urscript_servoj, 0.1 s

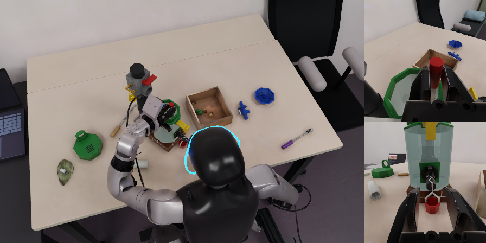R joints -2 -35 46 -14 18 -24 -13, 248 -27 72, 82 55 13, 56 -83 0, 31. L joints -54 44 -2 -23 -63 66 -17, 327 25 226, 54 -80 -26, -83 -56 1, 15. Camera -237 159 1067, 50 -15 -85, -29 -96 0
servoj([-0.0421, -0.6136, 0.7987, -0.2440, 0.3212, -0.4176, -0.2295]) # right
rq_move(164) # right
servoj([-0.9396, 0.7665, -0.0270, -0.4003, -1.0976, 1.1505, -0.2887]) # left
rq_move(211) # left

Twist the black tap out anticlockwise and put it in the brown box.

rq_move(163) # right
servoj([-0.9087, 0.7704, -0.0413, -0.4096, -1.0674, 1.1149, -0.3118]) # left
rq_move(255) # left
